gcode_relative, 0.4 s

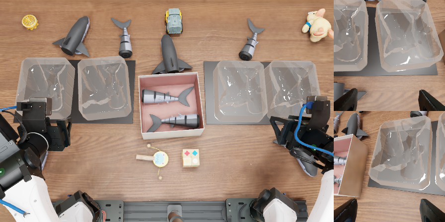R 228 -278 206, 66 35 -66, 14 -92 -35, 60. L 231 310 193, 68 -14 -72, -6 -99 13, 59. Camera 28 38 907, 31 -2 -95, -1 -100 1

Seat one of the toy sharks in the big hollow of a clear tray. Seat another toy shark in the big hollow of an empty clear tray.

T1 G91 G1 X-5.6 Y-70.0 Z-40.6 A-17.8 B26.9 C0.4 S38.3
T2 G91 G1 X-1.8 Y69.8 Z-33.6 A4.5 B26.8 C3.3 S37.7
